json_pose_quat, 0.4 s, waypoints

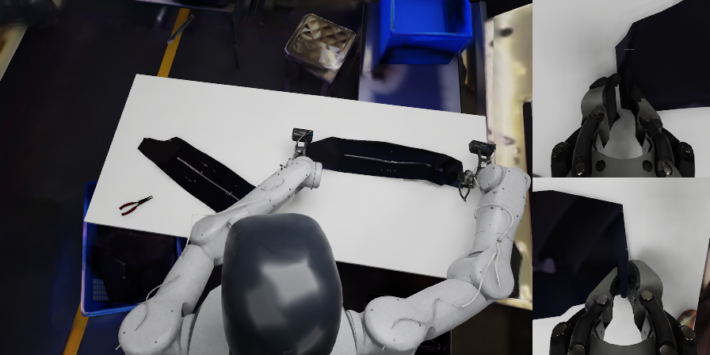R 460 -692 18, 37 -11 -92, -28 -96 0, 8. L 541 -127 14, 52 -9 -85, -16 -99 1, 10. Camera 74 6 1144, 34 0 -94, -2 -100 -1
{"right": {"position": [0.460, -0.692, 0.018], "rotation": [0.030, 0.971, -0.140, 0.193], "gripper": 0.008}, "left": {"position": [0.541, -0.127, 0.014], "rotation": [0.025, 0.959, -0.078, 0.272], "gripper": 0.010}}

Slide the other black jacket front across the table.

{"right": {"position": [0.458, -0.689, 0.022], "rotation": [0.029, 0.971, -0.139, 0.192], "gripper": 0.000}, "left": {"position": [0.543, -0.121, 0.017], "rotation": [0.023, 0.959, -0.080, 0.271], "gripper": 0.000}}
